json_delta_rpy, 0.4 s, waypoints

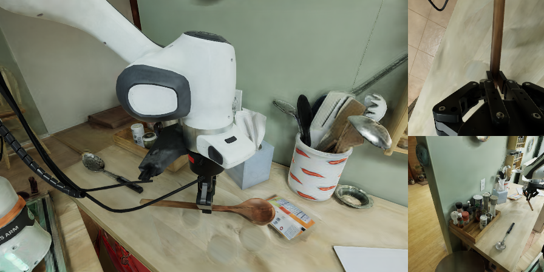R 378 -315 118, -1 2 -100, 74 67 0, 15. Camera 178 -556 478, 55 67 -50, 77 -64 -2

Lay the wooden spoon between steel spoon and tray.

{"arm": {"position": {"x": -20.6, "y": 179.7, "z": 0.6}, "rotation": {"roll": -1.0, "pitch": -0.1, "yaw": -13.3}, "grip": 0.00}}
